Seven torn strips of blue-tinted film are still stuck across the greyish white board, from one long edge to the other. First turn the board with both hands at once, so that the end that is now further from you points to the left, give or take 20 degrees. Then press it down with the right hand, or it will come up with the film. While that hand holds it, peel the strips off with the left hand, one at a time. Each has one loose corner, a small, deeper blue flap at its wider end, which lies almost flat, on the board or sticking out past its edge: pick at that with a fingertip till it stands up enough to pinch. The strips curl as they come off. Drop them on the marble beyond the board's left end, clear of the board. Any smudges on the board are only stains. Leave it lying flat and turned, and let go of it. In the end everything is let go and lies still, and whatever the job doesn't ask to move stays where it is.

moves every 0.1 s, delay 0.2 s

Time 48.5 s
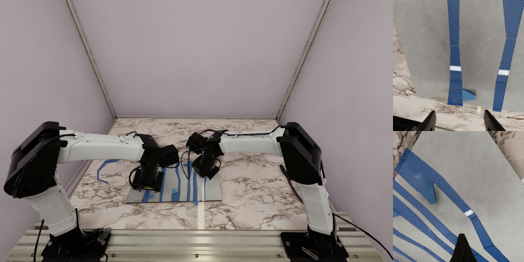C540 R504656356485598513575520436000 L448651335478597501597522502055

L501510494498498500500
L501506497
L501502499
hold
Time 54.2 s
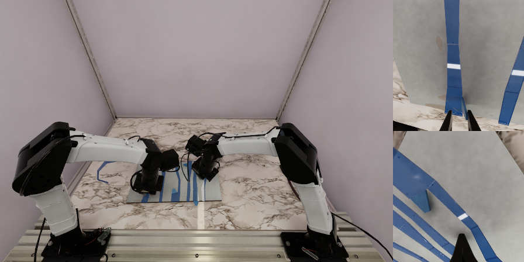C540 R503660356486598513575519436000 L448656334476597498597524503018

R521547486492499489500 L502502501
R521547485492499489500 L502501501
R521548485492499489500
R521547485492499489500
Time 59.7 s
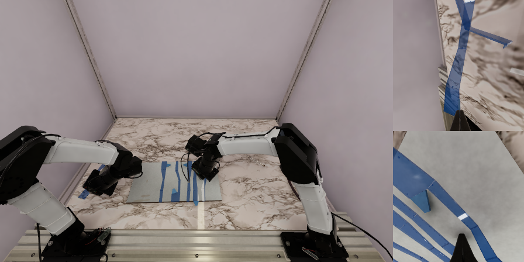C540 R503660356486598513575519436000 L393648331425567498567575497001

R521547485492499489500
R521547485492500489500
R521548486492500489500
R521548486492499489500
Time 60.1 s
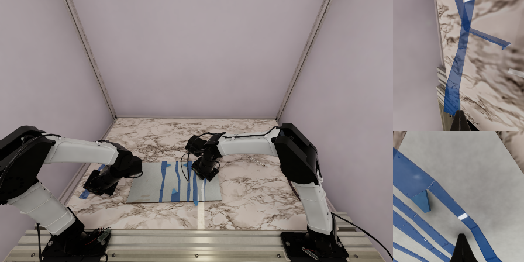C540 R503660356486598513575519436000 L393649332426567497567574499001

R521548486492499489500
R521548486492499489500
R521548485492499489500 L500499502
R521548485492499489500 L500499502
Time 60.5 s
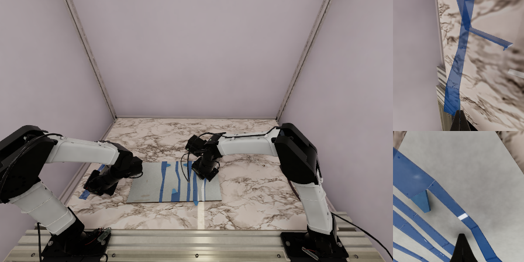C540 R503660356486598513575519436000 L393649331425567497567575500001

R521547485492499489500 L500499502
R521548486492500489500 L501499502
R521548486492500489500 L501499502
R521548486492499489500 L501499502
R521548486492499489500 L501499502
R521547486492499489500
R521547485492499489500
R521548485492499489500
R521548485492499489500
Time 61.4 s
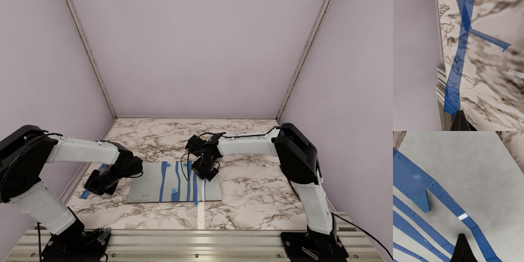C540 R503660356486598513575519436000 L393649332426567497567575501001

R521548486492500489500 L499499500500501501525
R521548486492500489500 L499499500500501501525
R521547486492499489500 L499499500500501501520
R521548486492499489500
R521548485492499489500
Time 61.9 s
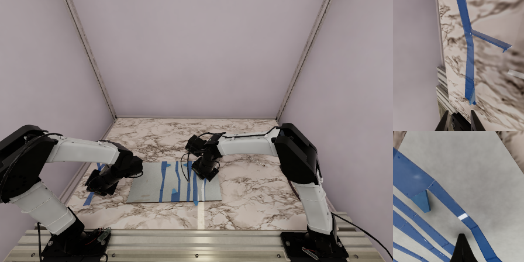C540 R503660356486598513575519436000 L393649332425566497566575501025

R521548485492499489500
R521547485492499489500 L510483502499500497516
R521547486492499489500 L522466506499500494516
R521548486492499489500 L533468513499499491513
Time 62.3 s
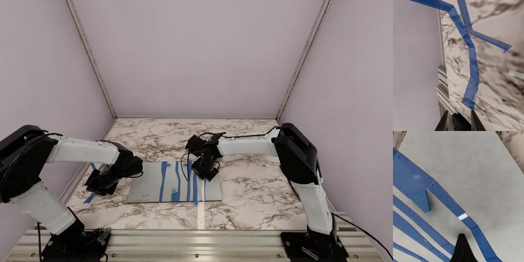C540 R503660356486598513575519436000 L393649332425566497566575501028

R521548486492500489500 L538479514498499488500
R521548485492500489500 L536493511496498488500
R521548485492499489500 L527501504494498492500
R521548486492499489500 L530503507494498491500
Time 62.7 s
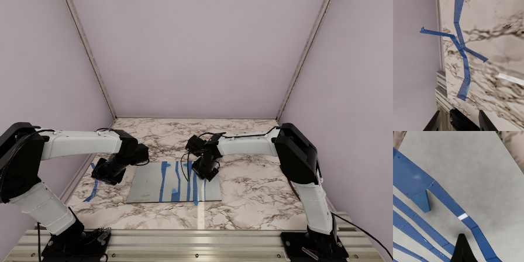C540 R503660356486598513575519436000 L401640339430572502572570503043

R521548486492499489500 L534503510495499490500
R521548486492499489500 L541502516496499487500
R521547485492499489500 L534503511496499489500
R521548486492499489500 L534503510495500489506
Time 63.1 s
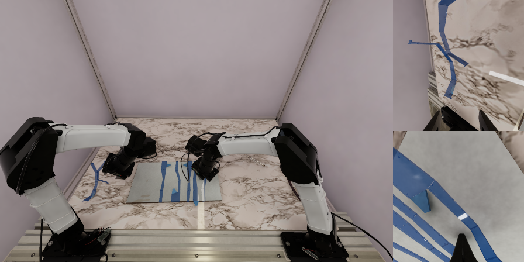C540 R503660356486598513575519436000 L411640346437577501577563504043

R521548485492500489500 L535504511495500489506
R521548486492500489500 L542503516495500487500
R521548485492499489500 L535504511495500489500
R521547486492499489500 L535503511495500489500
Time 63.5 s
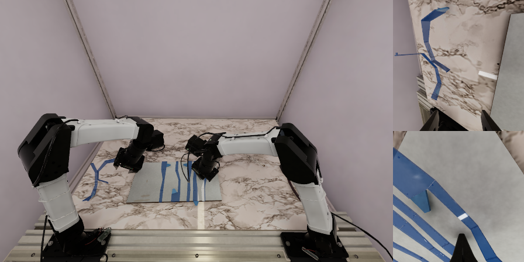C540 R503660356486598513575519436000 L421640353444583501583556505048

R521548485492499489500 L536503511495501488500
R521548486492499489500 L542502516496501487500
R521548486492499489500 L535503511496501488500
R521548486492500489500 L536503510495501489507
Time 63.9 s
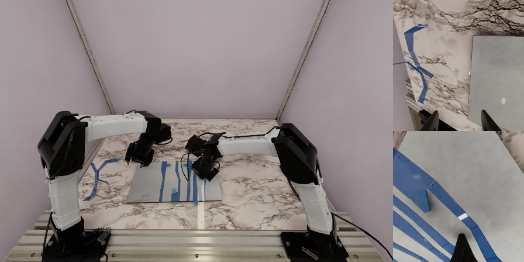C540 R503660356486598513575519436000 L431640360452588500588548505048

R521548485492500489500 L537503511495501488507
R521548485492499489500 L544502517496501486505
R521547486492499489500 L536503511496502488500
R521548486492499489500 L536505509495502489500
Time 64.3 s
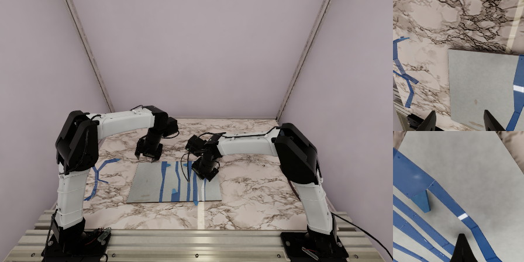C540 R503660356486598513575519436000 L439641366459591501591541506055

R521548486492499489500 L538507509495502489500
R521548485492499489500 L540508511495502488500
R521547485492499489500 L535515508495502490500
R521547485492499489500 L528518502495502491500
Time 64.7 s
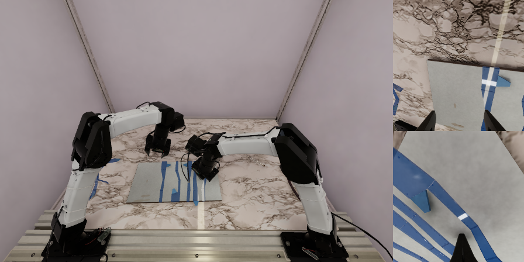C540 R503660356486598513575519436000 L450642374469595501595531506055

R521548486492500489500 L524518499496502493500
R521547486492500489500 L520513498497502493500
R521548486492499489500 L519512500499502493500
R521548486492499489500 L518512500499501493500
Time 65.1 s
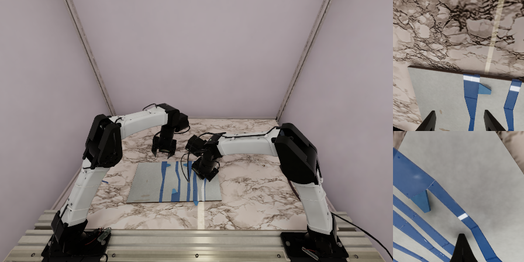C540 R503660356486598513575519436000 L456647376472596498596528505055

R521548486492499489500 L516513500500501494500
R521548485492499489500 L515515498499501495500
R521548485492499489500 L514516497498501495500
R521547485492499489500 L512518496498501496500
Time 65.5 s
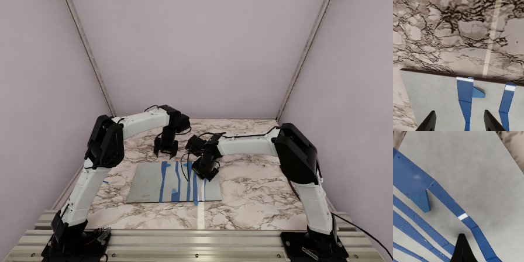C540 R503660356486598513575519436000 L458648376474597499596526505055

R521547486492500489500 L511520495497501496500
R521548486492500489500 L510518495497501496500
R521548486492499489500 L510515495497501496500
R521548486492499489500 L510511495497500496500
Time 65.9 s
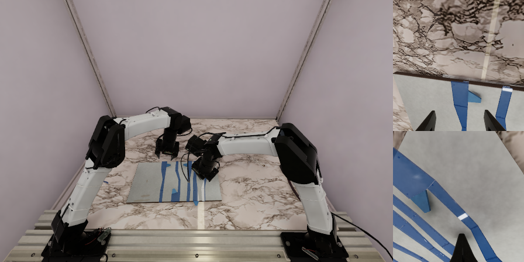C540 R503660356486598513575519436000 L459651377475597500597525504055

R521547486492499489500 L509510494497500496500
R521547485492499489500 L509509494497500497500
R521548485492499489500 L509509494497501497500
R521548485492499489500 L507508495498501497500
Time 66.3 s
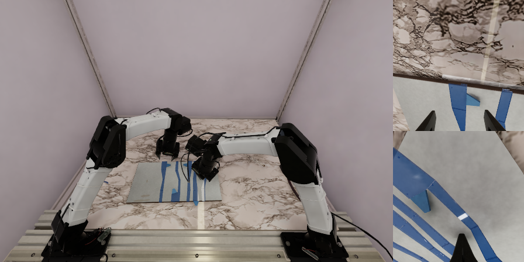C540 R503660356486598513575519436000 L459652377475597500597525504055

R521548486492500489500 L505506496
R521547486492500489500 L502503498
R521548485492499489500 L502498501
R521547486492499489500 L501497501
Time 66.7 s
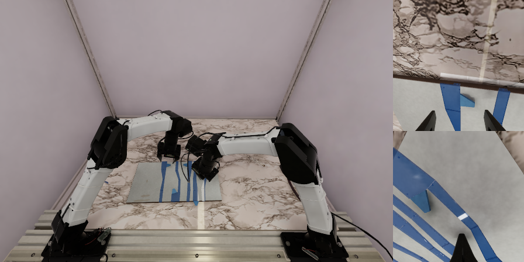C540 R503660356486598513575519436000 L461655375477597498597523503055

R521548485492499489500 L500497501
R521548486492499489500 L499497501
R521547485492499489500 L499497501
R521548486492499489500 L499497501
R521548486492499489500 L499497501
R521547486492500489500 L499497501
R521547485492500489500 L500497501
R521548485492499489500 L499497501
R521548486492499489500 L499497501
R521548486492499489500 L499497501
R521548486492499489500 L499497501
R521548485492499489500 L500497501
R521548485492499489500 L500497501
R521548485492499489500 L500497501
R521548486492500489500 L500497501
R521548486492500489500 L498500499
R521547486492499489500 L497503498
R521547485492499489500 L497504498
R521547486492499489500 L498506499
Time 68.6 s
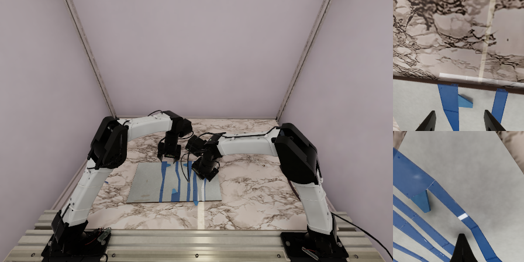C540 R503660356486598513575519436000 L461655375478597497597522503055

R521548485492499489500 L499508501
R521548486492499489500 L500509501
R521548485492499489500 L500510501
R521547486492500489500 L500507502
